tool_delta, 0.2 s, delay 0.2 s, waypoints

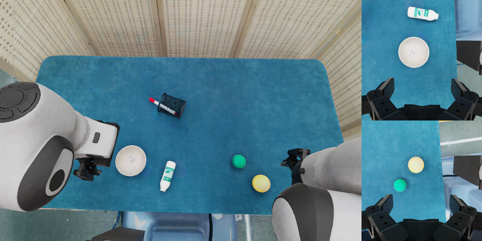R 269 573 45, -1 100 0, -16 0 -99, 85. L -221 577 118, 1 100 -2, -14 -2 -99, 85. Camera 876, -1 93 36, 100 1 0

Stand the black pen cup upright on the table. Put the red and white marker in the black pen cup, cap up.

R469478510 L499467516498510505456
